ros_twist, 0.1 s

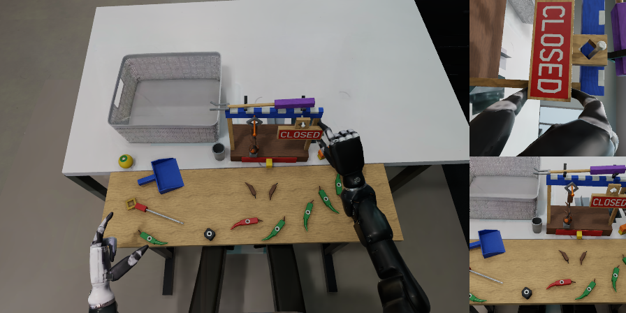R 557 -221 176, 88 46 -15, 15 5 99, 43, tips 2 84 169, 2 145 186, -10 96 122, -27 101 119, -48 106 117. L 320 257 169, 66 -75 7, 63 60 49, 95, tips -7 73 166, -6 181 169, 7 109 114, 24 112 115, 42 111 114. Camera 146 -12 862, 45 2 -89, -4 -100 -4

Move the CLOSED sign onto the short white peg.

right_twist: {linear: {x: 0.000, y: 0.000, z: 0.000}, angular: {x: 0.00, y: 0.00, z: 0.00}}
right_gripper: {position: 0.049}
right_thumb: {thumb_x: 0.000, thumb_y: 0.000, thumb_z: 0.000}
right_index: {index_x: 0.000, index_y: 0.000, index_z: 0.000}
right_middle: {middle_x: 0.000, middle_y: 0.000, middle_z: 0.000}
right_ring: {ring_x: 0.000, ring_y: 0.000, ring_z: 0.000}
right_little: {little_x: 0.000, little_y: 0.000, little_z: 0.000}
left_twist: {linear: {x: 0.000, y: 0.000, z: 0.000}, angular: {x: 0.00, y: 0.00, z: 0.00}}
left_gripper: {position: 0.095}
left_thumb: {thumb_x: 0.000, thumb_y: 0.000, thumb_z: 0.000}
left_index: {index_x: 0.000, index_y: 0.000, index_z: 0.000}
left_middle: {middle_x: 0.000, middle_y: 0.000, middle_z: 0.000}
left_ring: {ring_x: 0.000, ring_y: 0.000, ring_z: 0.000}
left_little: {little_x: 0.000, little_y: 0.000, little_z: 0.000}
